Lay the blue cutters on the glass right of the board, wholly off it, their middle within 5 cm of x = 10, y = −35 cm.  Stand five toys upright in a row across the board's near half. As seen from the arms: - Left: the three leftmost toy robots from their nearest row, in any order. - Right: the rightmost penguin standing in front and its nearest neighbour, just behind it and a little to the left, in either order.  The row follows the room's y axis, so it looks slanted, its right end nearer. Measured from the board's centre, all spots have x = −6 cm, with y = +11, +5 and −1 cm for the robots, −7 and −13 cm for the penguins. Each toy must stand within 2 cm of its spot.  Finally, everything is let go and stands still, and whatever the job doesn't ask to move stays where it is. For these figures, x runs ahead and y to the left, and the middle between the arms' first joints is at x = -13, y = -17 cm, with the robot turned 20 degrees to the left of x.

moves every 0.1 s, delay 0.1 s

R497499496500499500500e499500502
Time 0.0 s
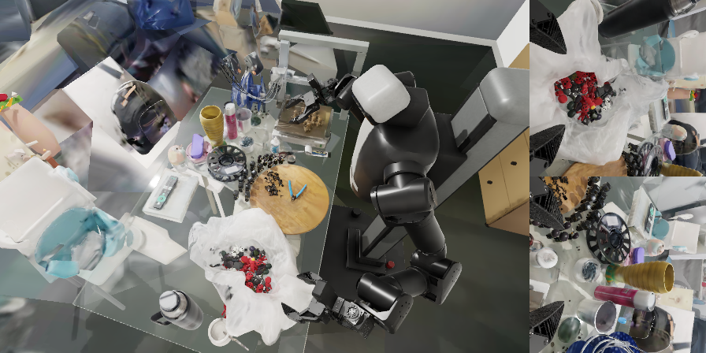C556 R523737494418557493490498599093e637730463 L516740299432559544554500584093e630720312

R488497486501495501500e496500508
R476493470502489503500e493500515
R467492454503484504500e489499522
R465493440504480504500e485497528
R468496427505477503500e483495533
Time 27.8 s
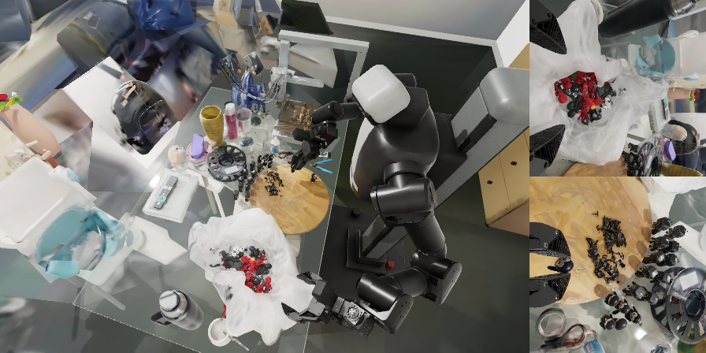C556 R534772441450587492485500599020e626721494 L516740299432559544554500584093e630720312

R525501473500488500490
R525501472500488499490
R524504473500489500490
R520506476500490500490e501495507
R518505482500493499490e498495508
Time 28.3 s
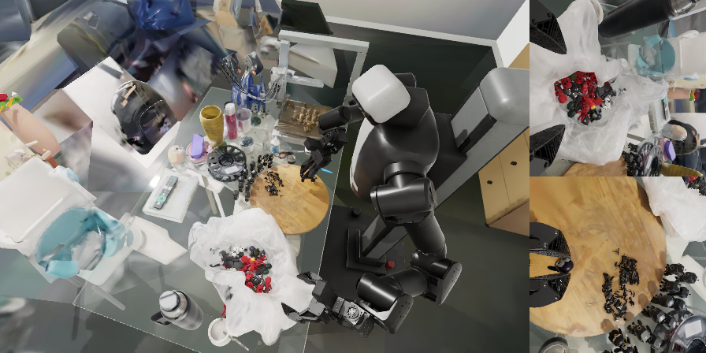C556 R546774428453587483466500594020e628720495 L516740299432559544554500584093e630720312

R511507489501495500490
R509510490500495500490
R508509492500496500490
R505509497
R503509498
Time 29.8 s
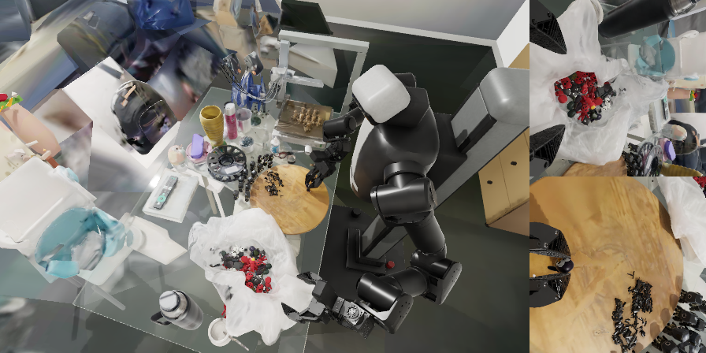C556 R550782423454587480459499591020e629718496 L516740299432559544554500584093e630720312

R501500500500500500521
R500500500500500500521
R500500500500500500517
R500500500500500500507
hold
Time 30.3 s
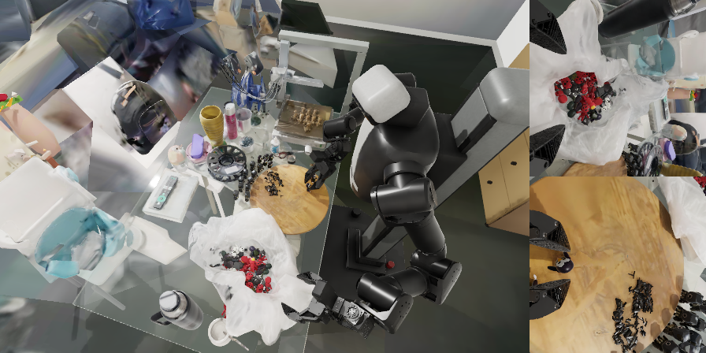C556 R550782423454587480459499591039e629718496 L516740299432559544554500584093e630720312

hold
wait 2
R500489500
R500478500
R494475500
R491480501
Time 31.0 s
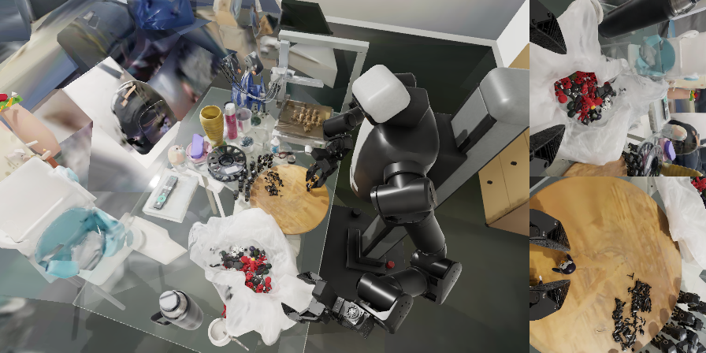C556 R551776423455587480459500591040e627719496 L516740299432559544554500584093e630720312

R488485502500499501500
R485488503e481498507
R473492505500499501500e472498508
R465497507
R468498506500499501500
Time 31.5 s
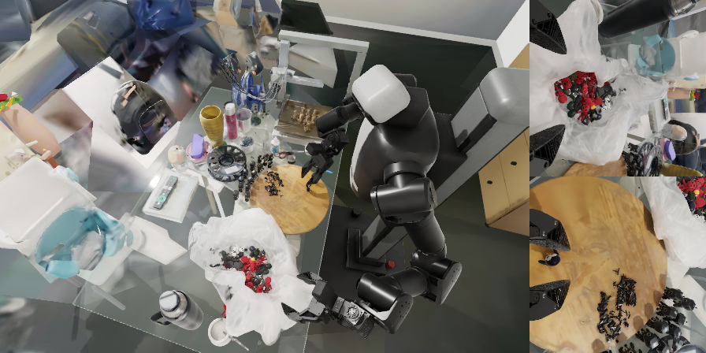C556 R542772424455587479457500590040e618719497 L516740299432559544554500584093e630720312

R469499504500498501500
R465501505500497501500e467492507
R461501505e464489509
R476501507
R476501505501498500500
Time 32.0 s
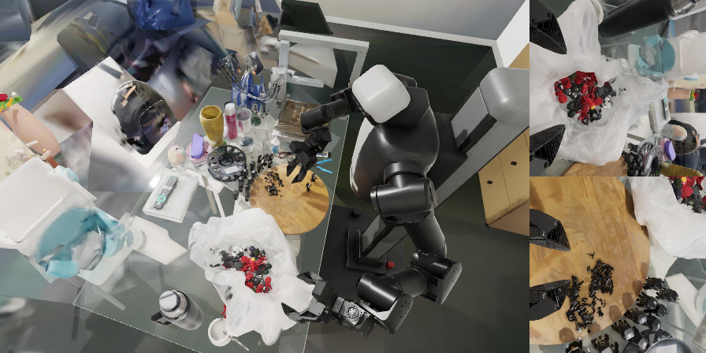C556 R526772426455586477454500589040e603717499 L516740299432559544554500584093e630720312

R470503504500496499500
R460500506e468488503
R475499504501499501500e479488506
R476501505501498501500
R470503504500497500500
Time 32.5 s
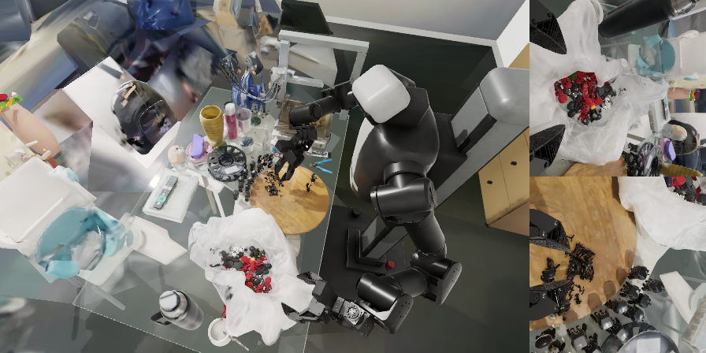C556 R513773428457587474450501586040e592713499 L516740299432559544554500584093e630720312

R462501507501497501500
R476500503
R477500503e481488501
R471502502500498499500e476485500
R465501507501497500500
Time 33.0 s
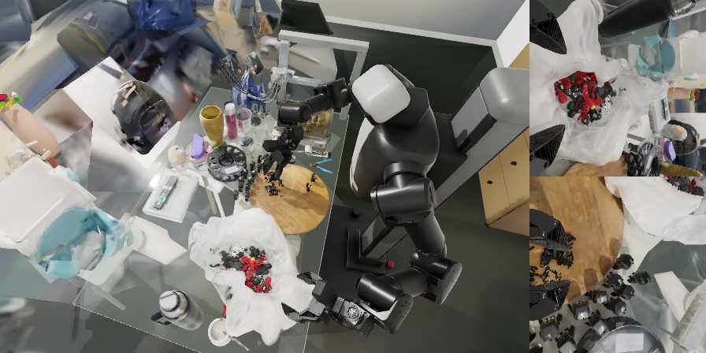C556 R498774430458587473446501584040e582709498 L516740299432559544554500584093e630720312

R475500504
R481501502
R482501501500499500500
R482500502
R485500502
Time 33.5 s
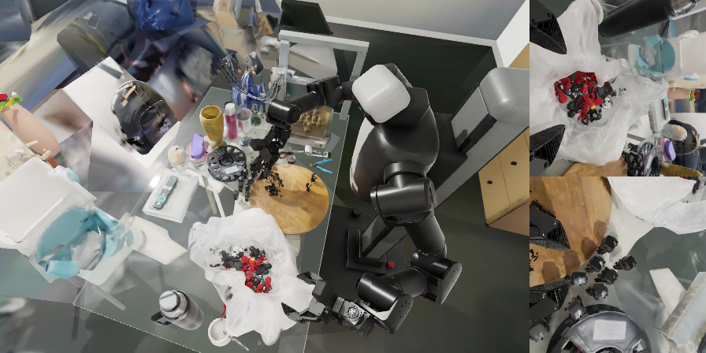C556 R487775432459587473445500583040e574705497 L516740299432559544554500584093e630720312

R488500501500499500500
R491500500
R492500501
R494500500
R493500500
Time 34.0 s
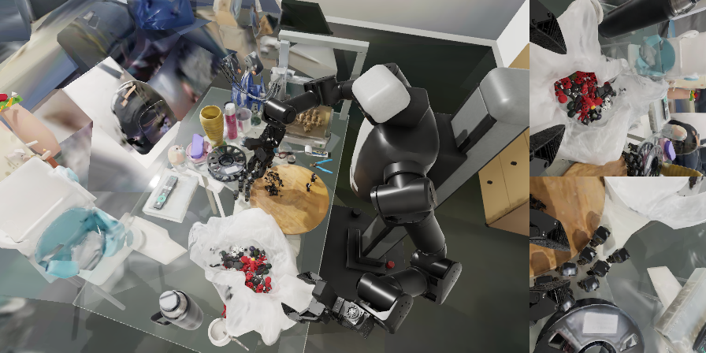C556 R483775433459587472444500583040e571703495 L516740299432559544554500584093e630720312

R493500499
R494500500500499501500
R496500499
hold
hold
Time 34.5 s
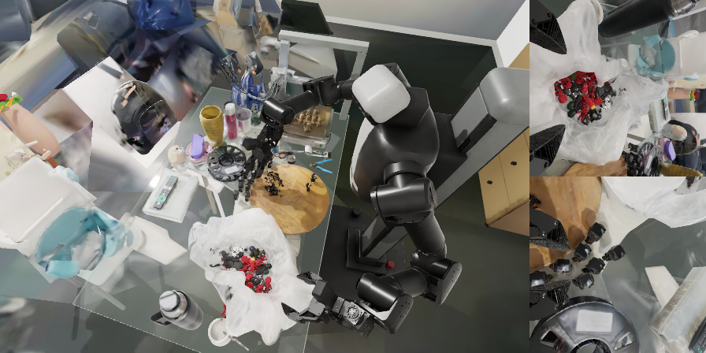C556 R481775433459587472443500582040e570702495 L516740299432559544554500584093e630720312

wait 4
R500505500
R500511500
R502510500
R503510499
R501508499
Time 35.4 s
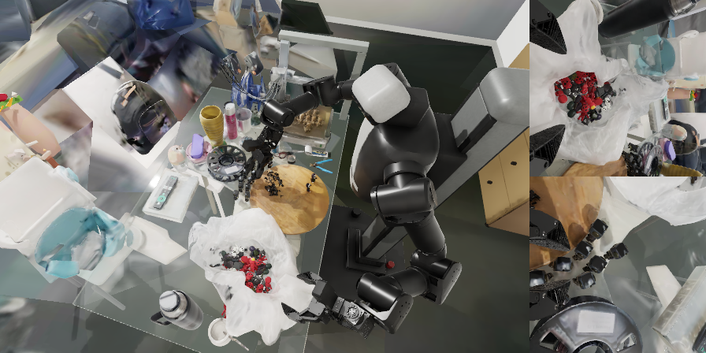C556 R480778433458586472443499582040e570703494 L516740299432559544554500584093e630720312

R502509500
R502508500
R502508499
R502507499
R502507499
